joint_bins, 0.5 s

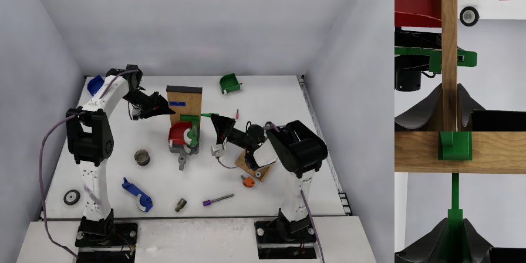R joints 20 116 35 84 -42 -90, 401 -71 130, 48 88 2, -3 -1 100, 11. L joints -10 128 112 -71 45 -97, 417 90 154, -7 -71 -70, 100 -8 -2, 10. Camera -109 9 852, 53 -2 -85, -2 -100 1

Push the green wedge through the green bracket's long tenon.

124 134 133 132 117 129 0 128 128 128 128 128 128 0
